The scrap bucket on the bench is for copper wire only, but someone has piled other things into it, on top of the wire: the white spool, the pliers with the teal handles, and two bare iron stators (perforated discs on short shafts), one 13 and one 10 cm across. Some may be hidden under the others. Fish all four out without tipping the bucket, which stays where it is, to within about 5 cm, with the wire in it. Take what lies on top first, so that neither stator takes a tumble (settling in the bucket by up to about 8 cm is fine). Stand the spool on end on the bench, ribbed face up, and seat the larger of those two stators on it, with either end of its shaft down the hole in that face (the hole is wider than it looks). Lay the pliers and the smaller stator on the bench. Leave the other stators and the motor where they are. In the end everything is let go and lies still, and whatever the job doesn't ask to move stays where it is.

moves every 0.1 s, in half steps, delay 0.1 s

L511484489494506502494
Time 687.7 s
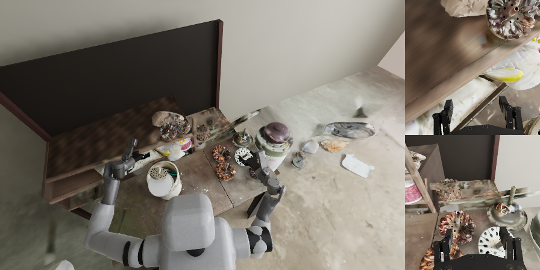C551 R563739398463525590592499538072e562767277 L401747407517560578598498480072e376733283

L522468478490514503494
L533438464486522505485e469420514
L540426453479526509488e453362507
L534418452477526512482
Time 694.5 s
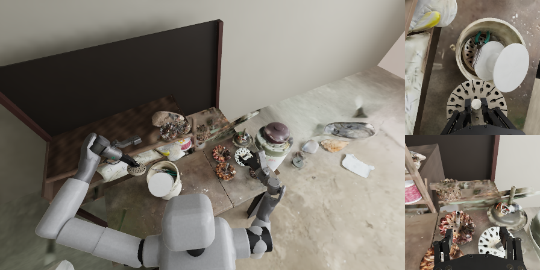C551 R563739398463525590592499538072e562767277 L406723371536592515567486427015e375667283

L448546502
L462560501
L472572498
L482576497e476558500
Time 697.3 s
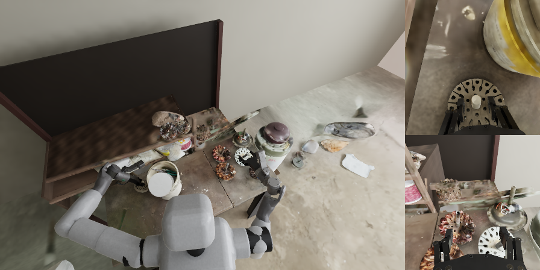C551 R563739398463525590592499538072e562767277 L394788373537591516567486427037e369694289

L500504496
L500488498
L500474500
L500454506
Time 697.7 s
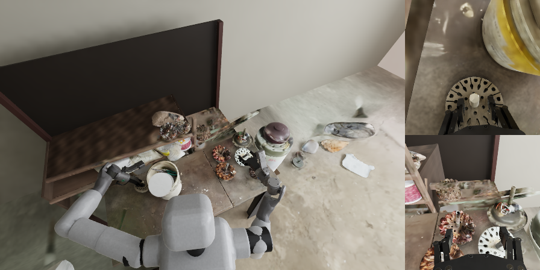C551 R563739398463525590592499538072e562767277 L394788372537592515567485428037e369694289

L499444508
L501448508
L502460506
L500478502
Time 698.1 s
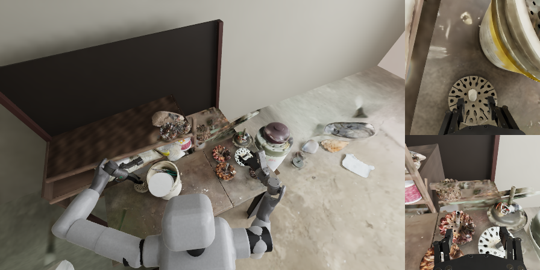C551 R563739398463525590592499538072e562767277 L394778373537592515567485428037e369692288

L500490502
hold
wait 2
L504478500
L508460503500504500500
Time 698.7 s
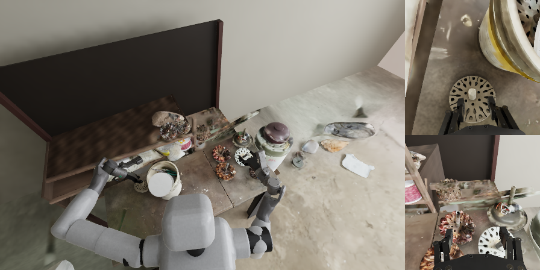C551 R563739398463525590592499538072e562767277 L394776373537592515567485428037e369691287

L516428507500508500500
L519408509498510502500
L523392514498512502494
L521390514498512502494
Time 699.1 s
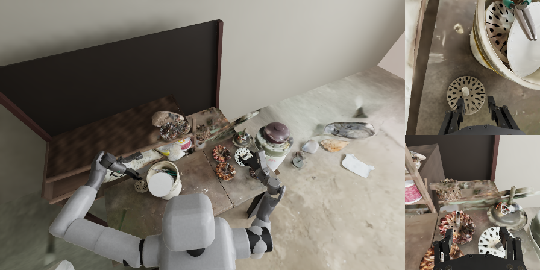C551 R563739398463525590592499538072e562767277 L397764373537592511564483425037e370687287

L533396516500512504492
L543402517498512504495
L557432518498512502500
L553460522500510506500
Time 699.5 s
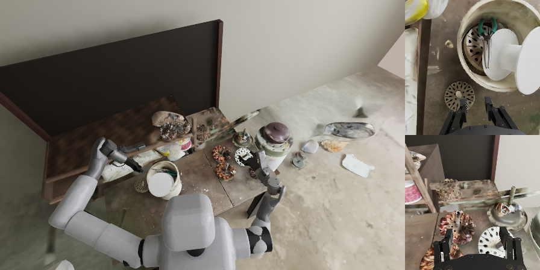C551 R563739398463525590592499538072e562767277 L406741376538592505556482419028e375676293

L559478516498508502500
L559488516498508502500
L549502514496506502500e528482532
L541506513498506502500
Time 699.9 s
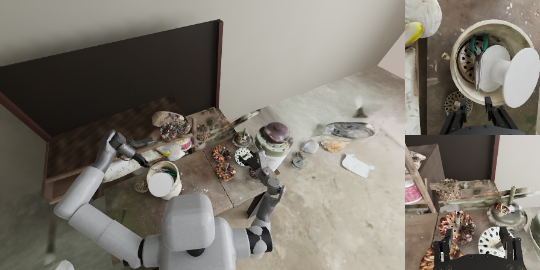C551 R563739398463525590592499538072e562767277 L416737378536593502552482416028e380670299

L527506510
L525504508498504500500
L520504505
L512508505
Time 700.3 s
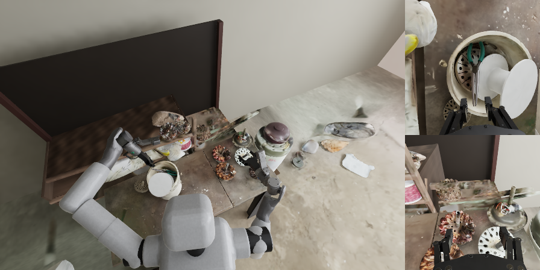C551 R563739398463525590592499538072e562767277 L423738380536593500549481415028e384668304

L506514502
L506516502500502500500
L508516501
L508516503498504500500
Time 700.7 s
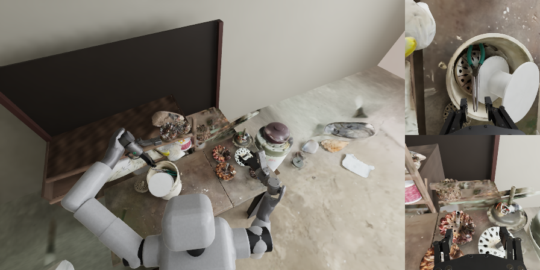C551 R563739398463525590592499538072e562767277 L425740381536593499548480415028e385669305

L506512500e509496509
L502506500
hold
hold
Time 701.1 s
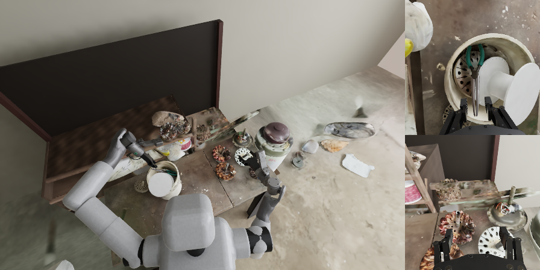C551 R563739398463525590592499538072e562767277 L426742381536593497547479414028e386669306

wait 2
L502520498492500503500
L504538494484498503500
L509552491480498503500
L511554491482496503500
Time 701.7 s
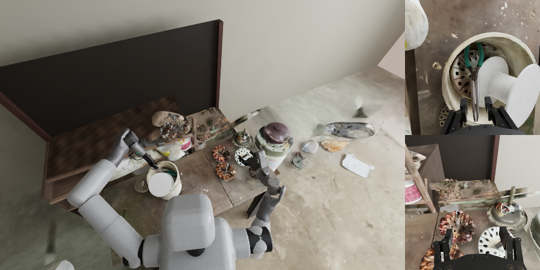C551 R563739398463525590592499538072e562767277 L427746380535593491547474416028e388670310

L511544491488498501500
L507532492
L504516498498500500472
L504506498500500500472
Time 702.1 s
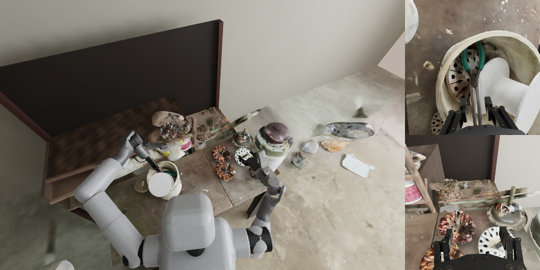C551 R563739398463525590592499538072e562767277 L428753379534593486549469418028e390672314

L502500500500500500484
L502500500500500500491
L500500500500500500491
L500500500500500500491
L494484494502500500491
L489468487506500502491
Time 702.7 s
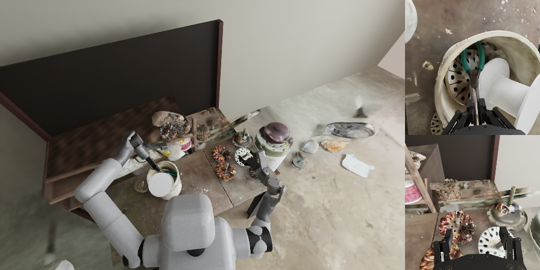C551 R563739398463525590592499538072e562767277 L428754379534593485549469418010e390672313

L483452481508500503491
L480448478510500503491
L479442482514500501491
L481438485518498501491
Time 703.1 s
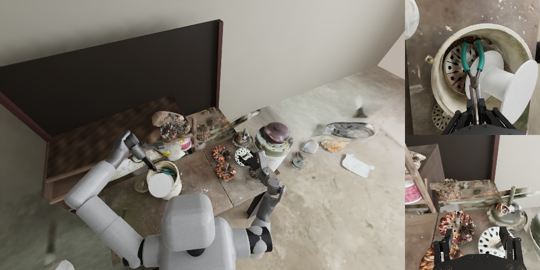C551 R563739398463525590592499538072e562767277 L425745375532594491549475416010e385668305

L480432493528496500491
L480426497534494498491
L484436497530496498491
L490448497524498498491
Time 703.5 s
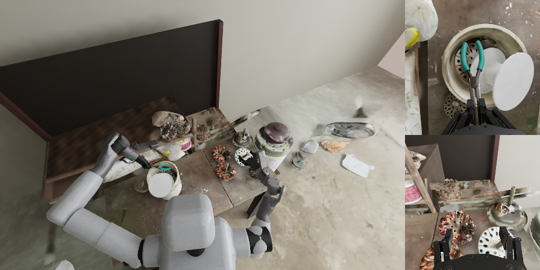C551 R563739398463525590592499538072e562767277 L421732374532594510552492415010e378667293

L496472500512498499491
L498488500
hold
hold
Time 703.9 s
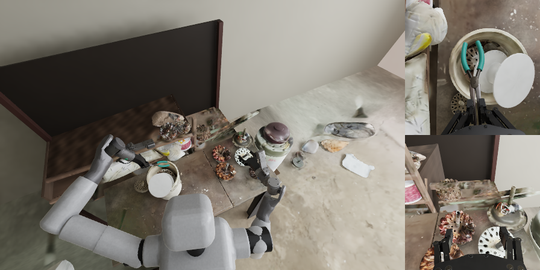C551 R563739398463525590592499538072e562767277 L420727374532593518553498415010e375668287

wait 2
L515484493500496498491
L529470488500490496491
L542472469498498494491
L546484451494506494491
L548490443492508493491
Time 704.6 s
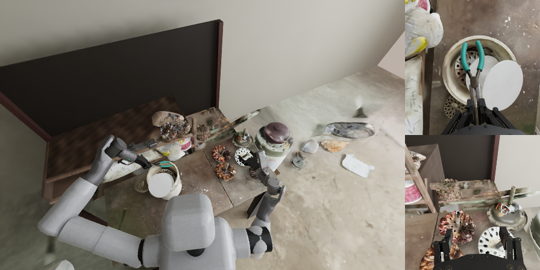C551 R563739398463525590592499538072e562767277 L425723371534592518555496417010e375668286

L528494468496506496491
L525502466494510496491
L532508448490514493491e499498488
L539512437486516493491
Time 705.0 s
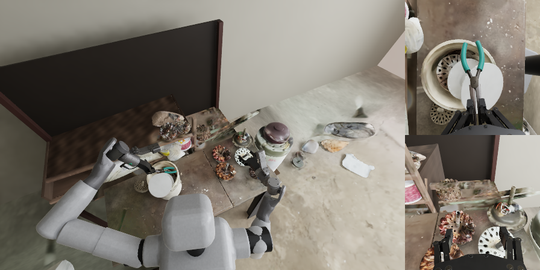C551 R563739398463525590592499538072e562767277 L433723360539592510549489414010e374668283

L523508460492510495491
L523514460492510493491
L530520446489514491491
L535524436485518491491
